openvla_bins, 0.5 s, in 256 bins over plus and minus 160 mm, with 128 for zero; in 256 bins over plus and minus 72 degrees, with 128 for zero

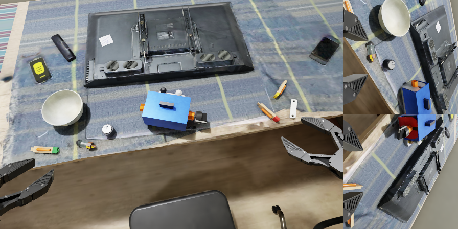R 359 45 554, -44 -46 77, 70 -71 -3, 75. L -348 145 498, 33 -35 88, 91 38 -19, 63. Camera 691, 0 -39 -92

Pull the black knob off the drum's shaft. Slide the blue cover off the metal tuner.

114 123 134 132 131 124 76 146 118 133 127 129 137 75
